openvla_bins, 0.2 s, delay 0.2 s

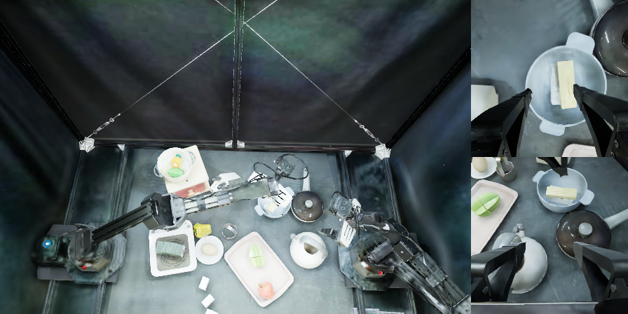R 288 211 1139, -67 6 74, 44 -77 46, 59. L 127 124 1217, 22 13 97, 79 56 -25, 46. Camera 1247, 2 -44 -90

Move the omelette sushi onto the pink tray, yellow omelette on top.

128 128 128 128 128 128 255 130 131 132 129 129 129 201
